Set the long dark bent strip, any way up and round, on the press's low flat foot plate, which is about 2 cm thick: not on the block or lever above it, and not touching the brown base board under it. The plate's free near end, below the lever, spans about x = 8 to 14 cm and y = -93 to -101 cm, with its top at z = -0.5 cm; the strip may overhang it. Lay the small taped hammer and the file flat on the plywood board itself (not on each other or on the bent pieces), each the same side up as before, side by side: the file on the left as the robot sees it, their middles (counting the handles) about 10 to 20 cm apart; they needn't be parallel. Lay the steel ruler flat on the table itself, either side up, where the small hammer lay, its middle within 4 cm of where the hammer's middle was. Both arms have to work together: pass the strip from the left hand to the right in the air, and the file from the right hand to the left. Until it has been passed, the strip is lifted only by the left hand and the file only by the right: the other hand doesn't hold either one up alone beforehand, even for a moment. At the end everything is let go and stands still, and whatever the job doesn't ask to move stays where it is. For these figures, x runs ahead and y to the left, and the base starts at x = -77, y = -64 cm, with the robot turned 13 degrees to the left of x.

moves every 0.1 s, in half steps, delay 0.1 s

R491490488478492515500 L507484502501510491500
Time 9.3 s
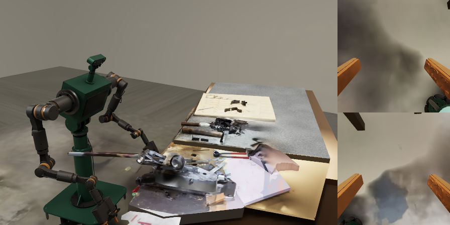C521 R422814602546587481463499407072e315739638 L480818805547587483464501407072e378736850 E500531

R483478474457482532500 L517464506501518480500
R478466472449480533500e517496466 L516450509501524474500
R473452465443480531500e506492455 L518440508499530470500
R466444464439476526500 L518428512500534468500
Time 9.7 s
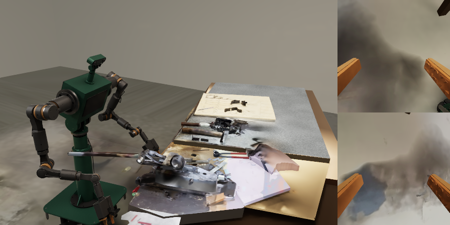C521 R416809598530585457477463410072e317738635 L483810805557578474451507413072e376733858 E500531

R465438465438472518500 L516420513501536465500
R462432468440462511500e440476435 L514412509501536463500
R459428471441454508500e426462409 L511410513502536463500
R454420475443444507500 L511402511502540463500
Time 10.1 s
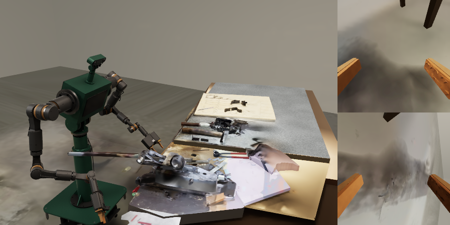C521 R409795590536562430503424435072e308734624 L487791806567560456433523429072e375725875 E500531

R454416486446438506500 L508400510505540464500
R449412496451440502500 L507396506504540462500
R449408507457440500500e423392386 L505392502504542462500
R452402519464442497500e440380386 L504390500504542462500
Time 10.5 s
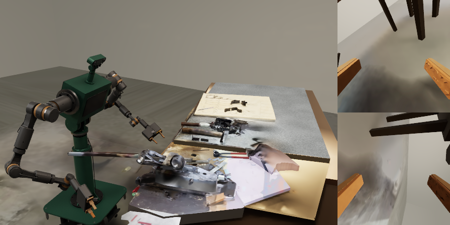C521 R399776588567535435525406475072e289718604 L488769808566541436425545452072e379713892 E500531

R455398526472444494500 L504390499504544462500
R457394538480446493500 L503390497506544461500
R460390541486448491500 L501390491507544463500
R464390546494450491500 L502392488507544463500
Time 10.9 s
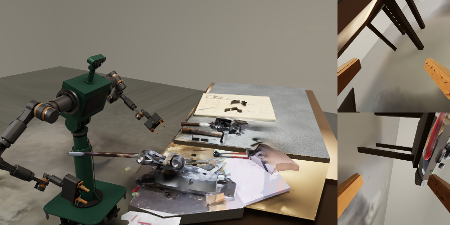C521 R390753596591520464523403503072e280690583 L489745807551525418430568478072e390700904 E500531

R467390547501454491500 L500392485507544463500
R472386550507456491500 L502394482508544465500
R477386550512458493500 L500394478508546465500
R485382549517462493500 L502398478510548466500
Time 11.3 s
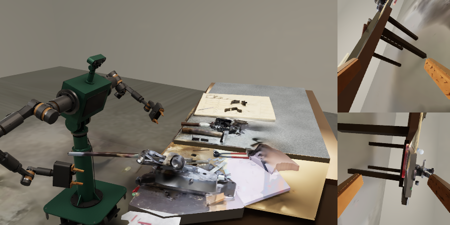C521 R383729607599514499514401505072e283660569 L488721804526518405448586503072e405687911 E500531

R493384548520464496500 L503402475513546467500
R504382548523466498500 L507406469516546470500
R515382548523470499500 L508412467520544473500
R531382546522474500467 L513424467524540478460
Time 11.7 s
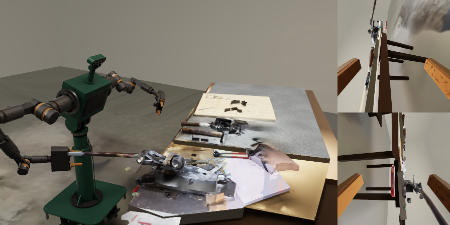C521 R383704617596510526513401490072e293632565 L488701799497526403475593526072e427672912 E500531

R543384543522476500467 L518432465526536483460
R562386544518478502477 L526444466527528492469
R579392542513482506488e558392538 L528456468528520495481
R597402546507486508500e563402540 L533472470534514499492
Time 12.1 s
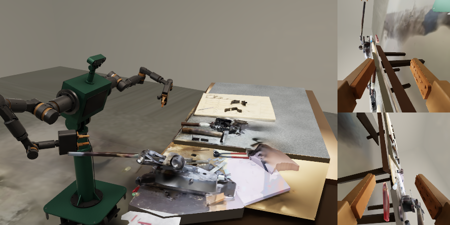C521 R394680626590506542518405475043e305608570 L493688793477544413492588546038e449646903 E500531

R608418552502488510500 L541482473537508502500
R616432555505494513500 L548490479544500502500
R622440559510500513500 L551496487548494503500
R619460567520504513500 L553496503548488502500
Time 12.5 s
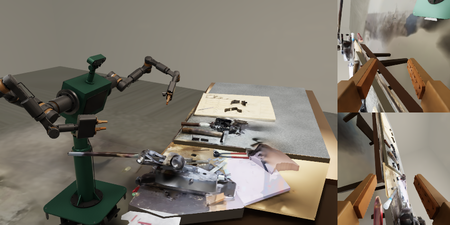C521 R419663635588513546529409470040e321591578 L503684788473566430491570571033e462621886 E500531

R615472575527504515500e632488519 L556498517550482502500
R611486585534504516500e640502522 L556494532549476500500
R608488599540504514500 L556490544551472497500
R595498611546504518500 L556484560546468497500
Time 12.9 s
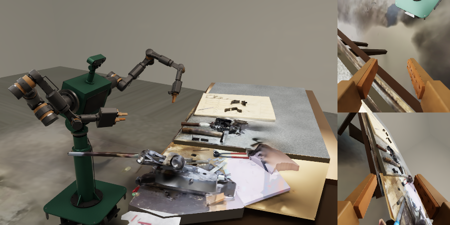C521 R445658651589512544537423448040e349588584 L515683794480587456476540589032e466603868 E500531

R586502619547504520500 L554482571543466496500
R574506621547506522500 L553478580539464495500
R563506621548508524500e611548553 L552474587534462493500
R548506616549508526500e595548551 L550472588529464493500
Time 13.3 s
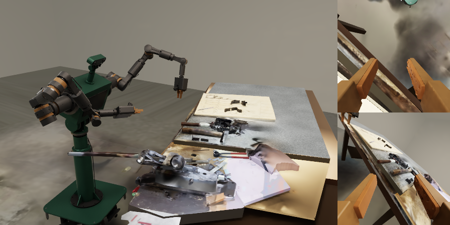C521 R464658675590511542542455422040e377593596 L527680811491598481452512587032e464593855 E500531

R537506606548510528500 L546470585525466492500
R521506591541514527500 L539474573519470493500
R507502579536514527500 L535478561514474492500
R500502543518506514500 L519488531509486496500
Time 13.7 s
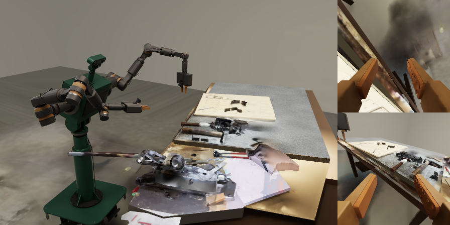C521 R472660695592516537538494408040e393600607 L536674829498600497432501573032e463590851 E500531

R497496514 L502496506
L499500498
Re502506495
Re502506493
